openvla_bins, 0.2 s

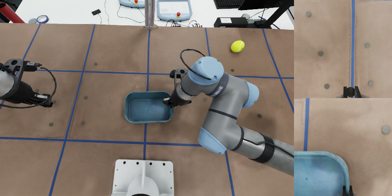R 125 36 609, -10 36 93, 99 0 10, 8. L -423 26 520, 0 36 93, 100 2 -1, 18. Camera 647, 0 -36 -93

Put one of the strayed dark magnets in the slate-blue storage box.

128 128 128 128 128 128 1 148 122 116 128 128 128 0
